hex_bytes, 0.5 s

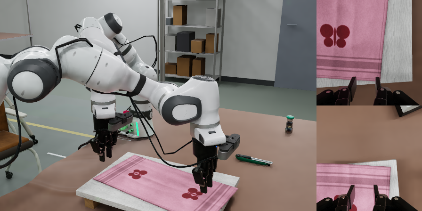R 152 588 985, 7 100 0, -53 3 -85, 37. L -198 591 1204, 0 100 0, -52 0 -85, 37. Camera 757, 0 31 95, 100 0 0

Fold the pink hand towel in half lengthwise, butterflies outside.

7F4A3884779875D7F494F81BA1D8558167FD82694A
